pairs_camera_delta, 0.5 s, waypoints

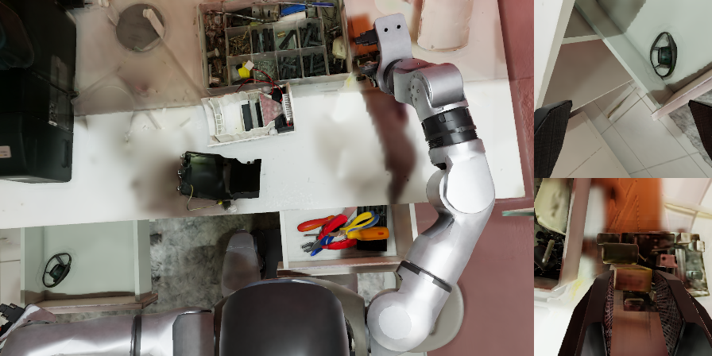R 201 -209 688, -7 -42 91, 97 -23 -3, 26. L -447 235 659, -36 -39 84, 56 64 54, 81. Camera 703, -5 -11 -99

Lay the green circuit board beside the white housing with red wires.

R: position x=+9 y=+7 z=-32 rotation rx=-1.2 ry=+0.2 rz=+0.0 grip=-26 | L: position x=+0 y=+0 z=+0 rotation rx=+0.0 ry=-0.1 rz=-0.1 grip=+1
